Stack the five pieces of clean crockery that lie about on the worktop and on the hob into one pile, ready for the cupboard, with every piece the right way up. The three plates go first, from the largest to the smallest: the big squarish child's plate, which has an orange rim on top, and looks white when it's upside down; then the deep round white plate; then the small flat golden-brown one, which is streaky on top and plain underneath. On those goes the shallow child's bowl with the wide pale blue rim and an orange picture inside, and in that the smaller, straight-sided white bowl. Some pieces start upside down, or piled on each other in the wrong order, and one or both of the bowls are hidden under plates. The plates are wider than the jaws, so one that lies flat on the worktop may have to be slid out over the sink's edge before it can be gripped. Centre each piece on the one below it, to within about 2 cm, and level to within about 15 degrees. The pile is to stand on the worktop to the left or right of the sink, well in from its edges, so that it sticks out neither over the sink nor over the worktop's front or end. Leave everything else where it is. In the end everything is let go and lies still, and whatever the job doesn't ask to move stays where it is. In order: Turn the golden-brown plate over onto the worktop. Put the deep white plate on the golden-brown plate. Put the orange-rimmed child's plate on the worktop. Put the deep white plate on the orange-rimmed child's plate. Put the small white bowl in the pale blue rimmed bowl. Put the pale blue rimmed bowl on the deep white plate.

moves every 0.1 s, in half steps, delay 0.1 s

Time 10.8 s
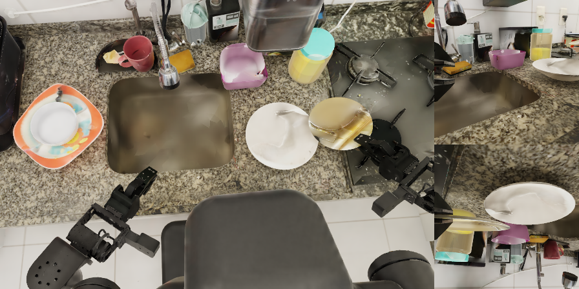C572 R587713324439539569475408529003e615683209 L453715301545531584484595473014e412670178

R398524501498486498498 L355514485510462497500e519474464
R398524501498486498498 L360516492510462497500e516488479
R398524501496486498498e484518517 L366520496510462499500
R400526501496486498498e484518519 L368520498510462499500
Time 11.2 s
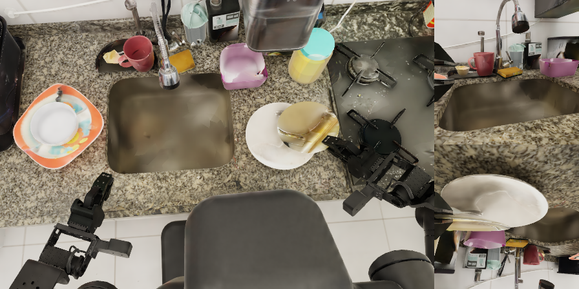C572 R570717325435541564470409529003e612687212 L428717300524523594492597478014e417667171

R422538497498490500498 L367516500510464497505
R448548497500494500498 L367514500512464497505
R476540498 L381526507510466499505
R488524499 L394536513508470499500
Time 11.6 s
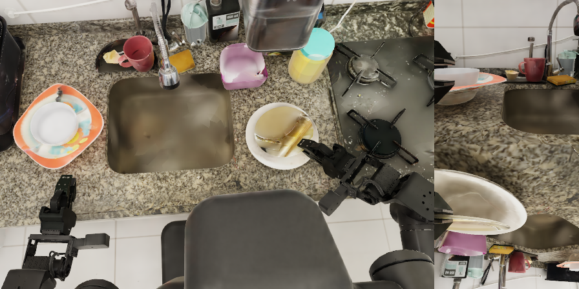C572 R558725325433543560468410528003e608690214 L402720300500514599499599486018e420671172

R496510500 L442538517506484499500
R494504497 L480540516
R494502495 L499526510
R496502496 L500510504
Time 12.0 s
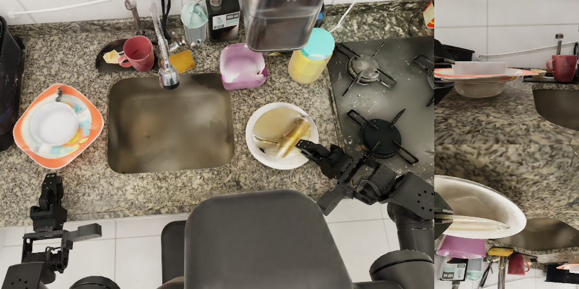C572 R557727325432543560468410528003e607691215 L392726302490511599501599489020e421677177

R496502496
R494502495
R496502498
R496502498
hold
